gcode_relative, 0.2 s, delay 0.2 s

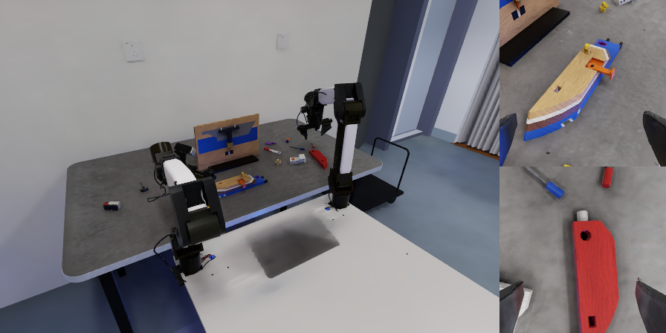R 345 -456 128, 30 -30 -91, -36 -91 18, 75. L 208 164 172, 44 -76 -48, -86 -50 0, 88. Camera -577 430 666, 75 -43 -49, -50 -87 0

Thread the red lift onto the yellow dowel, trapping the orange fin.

T1 G91 G1 X4.7 Y-12.1 Z-16.4 A2.8 B4.0 C0.6 S76.3
T2 G91 G1 X0.0 Y0.0 Z0.0 A0.0 B0.0 C0.0 S87.8
